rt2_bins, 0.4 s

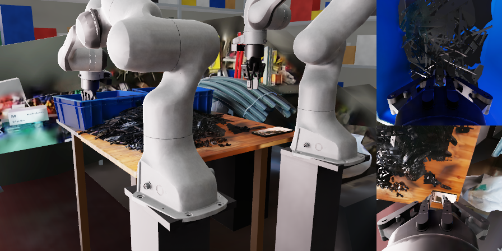R 322 -319 192, -1 1 -100, 16 -99 -1, 30. L 829 177 59, 20 2 -98, -97 -14 -20, 18. Camera -635 662 337, 80 -56 -23, -57 -82 0

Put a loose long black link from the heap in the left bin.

0 128 128 128 128 128 128 166 128 128 129 129 129 128 158
